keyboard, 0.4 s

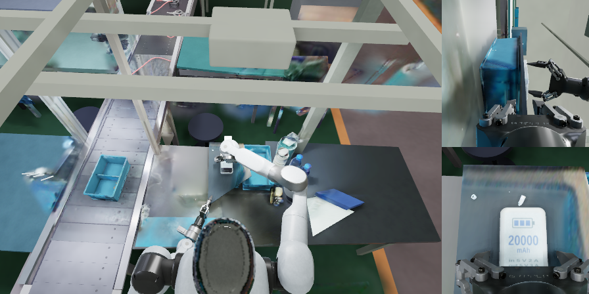R 48 1246 728, -1 95 30, 100 1 0, 101. L -42 1261 500, 40 0 92, 0 -100 0, 27. Camera 1361, 1 83 56, 100 -1 0

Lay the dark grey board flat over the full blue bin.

R> d1 r20 s4 L> a8 s19
